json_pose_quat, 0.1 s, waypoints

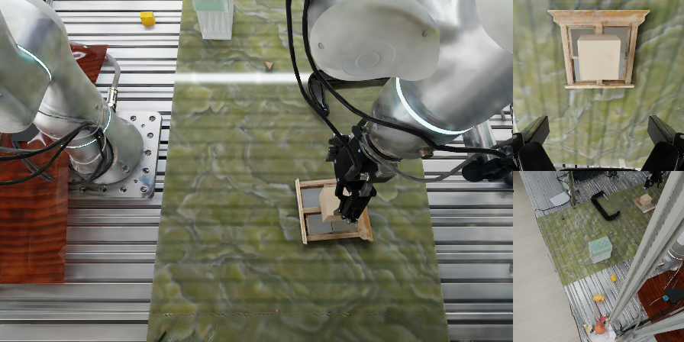R 484 -133 163, -18 -2 -98, 9 -100 1, 93. Camera 348 -346 818, 0 35 -94, 100 1 0
{"arm": {"position": [0.484, -0.133, 0.163], "rotation": [0.008, 0.995, 0.043, -0.093], "gripper": 0.093}}

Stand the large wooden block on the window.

{"done": true}
